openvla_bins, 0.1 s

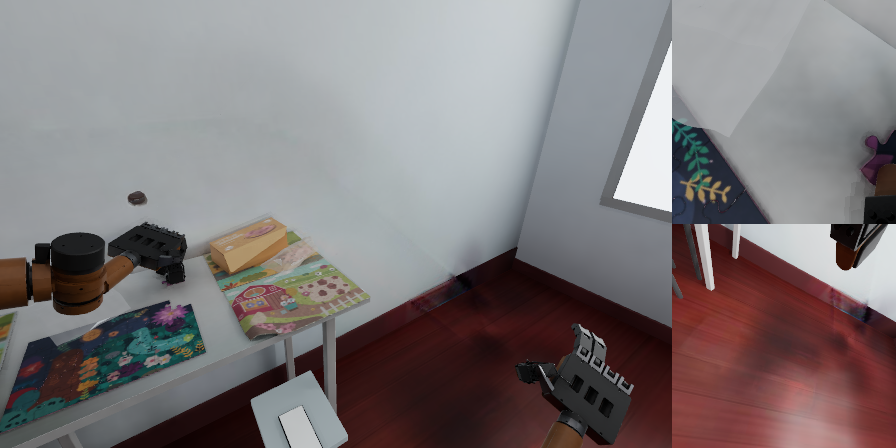R 525 366 807, -13 36 92, -99 5 -16, 150, tips -94 -46 167, -184 -206 115, -161 -231 111, -37 -90 42, -19 -109 34. L -479 150 936, -9 86 50, -51 -47 72, 29, tips -97 81 142, -91 107 142, -66 123 145, -37 91 42, -18 109 35. Base. Camera 530, -1 -91 -42

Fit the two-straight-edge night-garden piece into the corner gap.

128 128 128 128 128 128 255 128 128 128 128 128 128 128 128 128 128 128 128 128 128 128 131 129 125 128 128 128 49 128 128 128 128 128 128 128 128 128 128 128 128 128 128 128 128 128 128
